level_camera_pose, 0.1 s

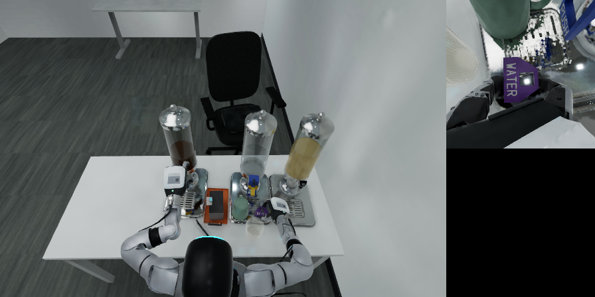R 209 1071 493, -48 87 13, 24 -1 97, 51, tips 12 100 172, 9 172 179, -1 112 104, -22 117 102, -41 127 102. L -148 812 553, 39 66 65, -13 -66 74, 61, tips 13 97 166, 19 178 178, 17 112 102, 38 117 97, 57 126 94. Camera 1108, 0 76 65, 100 0 0
R552768373452587513524499597051t500500500i500500500m500500500r500500500l500500500 L463703388539566565487434574061t500500500i500500500m500500500r500500500l500500500

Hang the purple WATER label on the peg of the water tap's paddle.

R552760374450585516525496597001 L463703388539566565487434574066
